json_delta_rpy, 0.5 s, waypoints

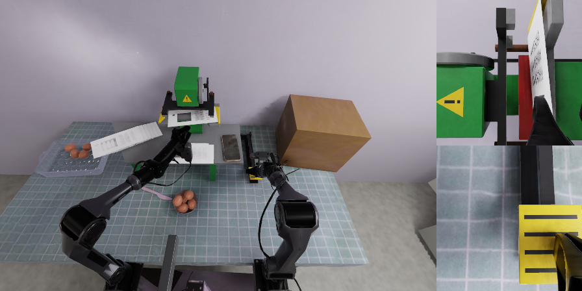R 416 -288 85, 47 1 -88, 2 -100 0, 0. L 481 50 308, 89 -47 1, 0 0 -100, 32. Camera -69 -65 893, 63 -2 -78, 0 -100 3

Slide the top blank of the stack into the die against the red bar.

{"right": {"position": {"x": 0.0, "y": 0.1, "z": 0.0}, "rotation": {"roll": 0.0, "pitch": 0.0, "yaw": 0.1}}, "left": {"position": {"x": 46.1, "y": -17.9, "z": 1.5}, "rotation": {"roll": -1.9, "pitch": 0.6, "yaw": 5.6}, "grip": 0.33}}
